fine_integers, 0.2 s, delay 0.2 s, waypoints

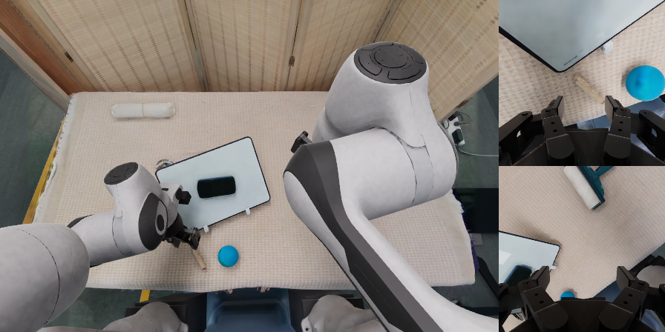R 324 -176 332, -1 0 -100, -70 -71 1, 80. L 222 162 80, -32 -18 -93, -16 -96 24, 50. Camera 130 -30 870, 38 0 -92, -4 -100 -1
32357,-17604,33194,29007,-11960,-66,7991,22184,16199,7979,28744,-2951,-4481,5025

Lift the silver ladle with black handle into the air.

32367,-17605,33206,28958,-12011,-104,8042,23096,17710,9319,27121,-9654,-3102,4969
